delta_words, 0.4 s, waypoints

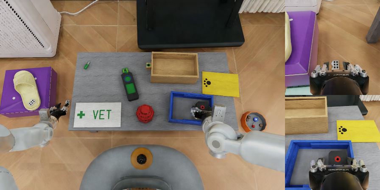R 269 887 265, 8 79 60, 99 -1 -11, 66. L -465 1132 355, -1 70 71, 100 -1 2, 42. Camera 1198, 0 94 34, 100 0 0

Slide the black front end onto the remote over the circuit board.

R right 1 down 2 near 5 tipleft 1 close 52 L right 0 tipaway 0 open 1
